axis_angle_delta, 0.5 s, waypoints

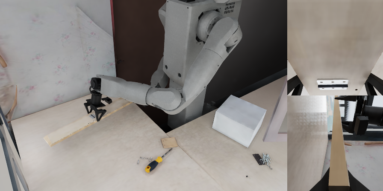R 349 -181 84, 100 -9 -1, 1 0 100, 14. L 594 -138 88, 27 6 -96, -17 98 1, 84. Camera 953 914 969, -46 -68 -56, -83 56 0

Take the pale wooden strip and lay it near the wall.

right position: -1.0 -0.5 -0.5; rotation: -0.27 -0.43 -0.86 0.7; gripper: 0.0
left position: -1.1 0.4 3.8; rotation: -0.81 0.43 -0.40 0.3; gripper: 9.0
